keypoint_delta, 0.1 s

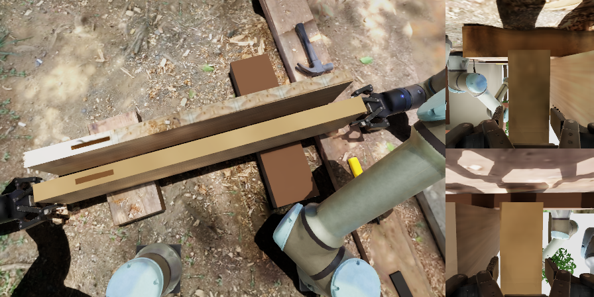R 379 717 285, -96 0 -27, 27 0 -96, 61. L -467 715 46, 96 1 28, -28 0 96, 60. Camera 858, 0 97 24, 100 0 0

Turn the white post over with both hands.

R511501502500500504502500496 L490502496498499505501498496
